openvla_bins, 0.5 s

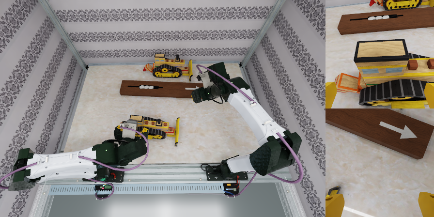R 201 -71 779, -16 1 99, 94 -31 16, 77. L -137 95 740, 10 -55 83, 99 14 -3, 92. Camera 848, -1 -49 -87

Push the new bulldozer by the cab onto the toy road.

128 128 128 128 128 128 213 128 128 128 128 129 128 253
